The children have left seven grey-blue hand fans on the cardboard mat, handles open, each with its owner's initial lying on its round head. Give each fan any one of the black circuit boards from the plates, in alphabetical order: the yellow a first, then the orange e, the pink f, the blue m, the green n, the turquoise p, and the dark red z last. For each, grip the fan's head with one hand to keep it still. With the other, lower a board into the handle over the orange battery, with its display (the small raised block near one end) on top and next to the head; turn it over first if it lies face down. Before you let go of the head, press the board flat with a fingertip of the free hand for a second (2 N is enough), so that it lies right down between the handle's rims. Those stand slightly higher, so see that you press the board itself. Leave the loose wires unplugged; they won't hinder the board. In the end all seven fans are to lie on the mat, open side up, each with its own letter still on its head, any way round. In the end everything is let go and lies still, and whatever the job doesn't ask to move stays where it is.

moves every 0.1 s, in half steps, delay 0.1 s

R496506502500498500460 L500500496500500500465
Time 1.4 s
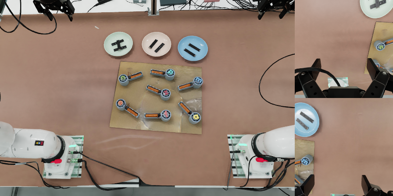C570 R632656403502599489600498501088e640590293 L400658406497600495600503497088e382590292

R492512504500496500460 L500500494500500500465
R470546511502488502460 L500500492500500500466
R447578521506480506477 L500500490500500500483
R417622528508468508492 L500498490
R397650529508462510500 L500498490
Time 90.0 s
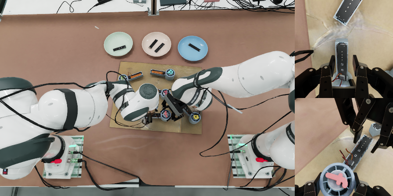C570 R521749315448578466444499583060e608601303 L500745318500600500501500600038e421600276

R504516500 L494502496e504502488
R504516500 L496500496
R504516500 L496498496
R504516500 L498496496
R504516500 L498494498500500500462
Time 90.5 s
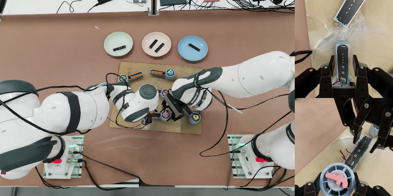C570 R521749315448578466444499583060e608601303 L500746317499600500501500600038e422601275

R504516500 L498494498500500500462
R504516500 L498494498500500500462
R504516500 L498494498498500500479
R504516500 L496498494498500500494
R506516500 L496500484
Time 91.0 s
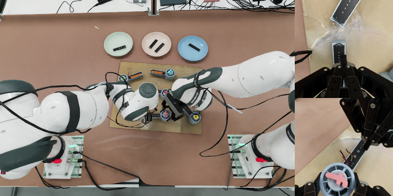C570 R520748315448578466444499583060e608601303 L500745319500600500501500600000e422601275

R506516500 L496500488
R506516500 L494500492
R506516500 L494500498
R506516500 L494498500
R506516500 L494498500
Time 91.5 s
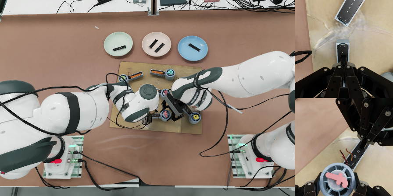C570 R520748315448578466444499583060e608601303 L500745317499600500501500600000e422601275

R506516500 L496498500
R506516500 L498496502
R506516500 L500496502
R506516500 L500496500
R506516500 L500496498
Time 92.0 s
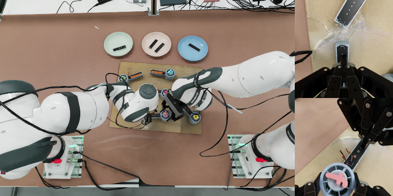C570 R520748315448578466444499583060e608601303 L499745317499600500501500600000e422600275

R506516500 L502494498
R506516500 L500496498
R506516500
R506516500
R506516500
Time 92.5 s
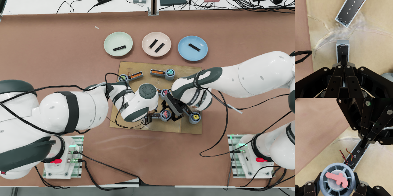C570 R520748315448578466444499583060e608601303 L499745317500600499501501600000e422600275

R506516500
R506516500
R506516500
R506516500
R506516500 L502498502500500500531
R506516500 L502498502500500500531
R506516500 L502492502500500500530
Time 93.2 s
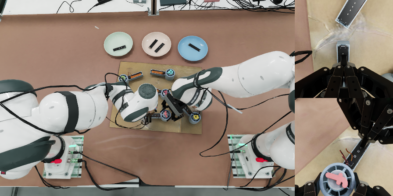C570 R520748315448578466444499583060e608601303 L499745317500600499500501600014e421600275

R506516500 L502488500500500500517
R506516500 L502488498
R506516500 L500492496
R506516500 L496496482
R506516500 L495498468
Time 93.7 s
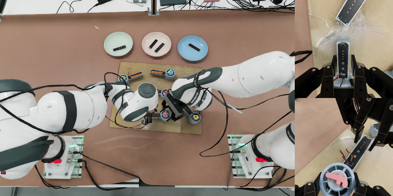C570 R520748315448578466444499583060e608601303 L500743317501600499500501600031e421600275

R506516500 L495500468
R506516500 L495500474e499498478
R506516500 L494504488e505502480
R506516500 L496510496
R506516500 L498514500
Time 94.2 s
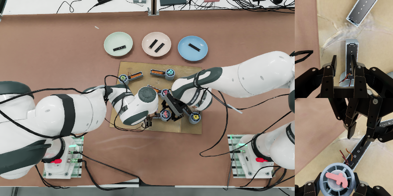C570 R520748315448578466444499583060e608601303 L499744312500600498500502600031e420599274

R506516500 L498516504
R506516500 L500520506
R506516500 L502522508
R506516500 L504524508
R506516500 L506526510504504500500
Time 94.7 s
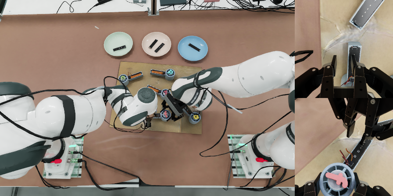C570 R520748315448578466444499583060e608601303 L498744311500600497499503600031e420599273

R506516500 L508526510504504500500
R506516500 L508524510504504500500
R506516500 L510520508504506500500
R506516500 L510518508504506500500
R506516500 L510516508504506500500
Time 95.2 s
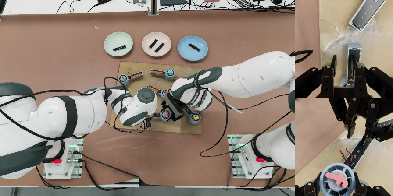C570 R520748315448578466444499583060e608601303 L498746312500600498499502600031e421600273

R506516500 L510516506
R506516500 L508514506
R506516500 L508514506
R506516500 L508514506
R506516500 L506514506
